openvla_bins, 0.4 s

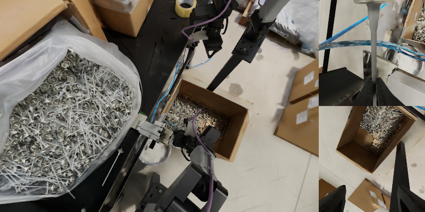R 226 -253 812, 5 49 87, -8 -86 50, 56. L 75 122 803, -41 -25 87, 84 26 47, 3. Camera 783, 0 -24 -97

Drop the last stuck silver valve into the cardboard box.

128 128 128 128 128 128 159 147 98 138 119 134 126 0
